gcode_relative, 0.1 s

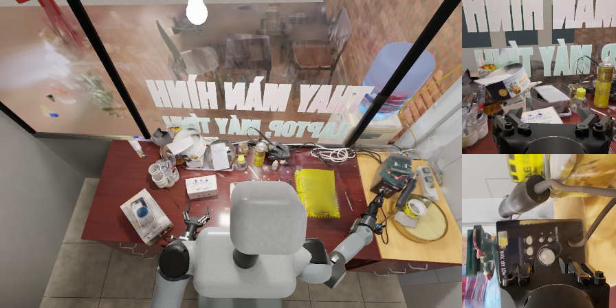R 428 -805 82, 81 -59 -6, -4 5 -100, 41. L 297 211 239, 95 -16 -26, -17 -99 -1, 89. Camera -120 22 1423, 52 3 -86, 2 -100 -2

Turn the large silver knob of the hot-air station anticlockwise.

T1 G91 G1 X1.5 Y-1.3 Z-0.1 A0.0 B0.0 C0.0 S40.4
